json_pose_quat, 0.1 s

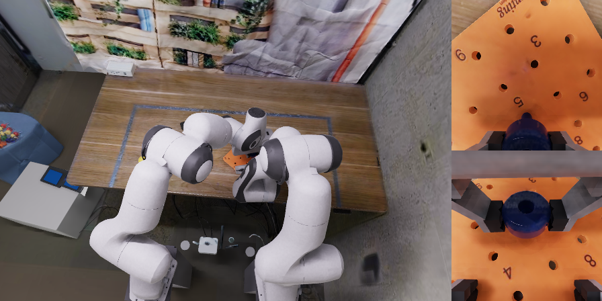R 452 -147 20, 42 10 -90, 24 -97 0, 78. L 503 -135 45, -16 -5 -99, 26 -97 1, 33. Camera -104 -27 1222, 47 2 -88, 7 -100 2
{"right": {"position": [0.452, -0.147, 0.020], "rotation": [0.027, -0.968, -0.120, -0.221], "gripper": 0.078}, "left": {"position": [0.503, -0.135, 0.045], "rotation": [0.017, 0.988, 0.129, -0.082], "gripper": 0.033}}

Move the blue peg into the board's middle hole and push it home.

{"right": {"position": [0.450, -0.148, 0.015], "rotation": [0.028, -0.969, -0.119, -0.215]}, "left": {"position": [0.502, -0.134, 0.037], "rotation": [0.011, 0.988, 0.128, -0.086], "gripper": 0.028}}
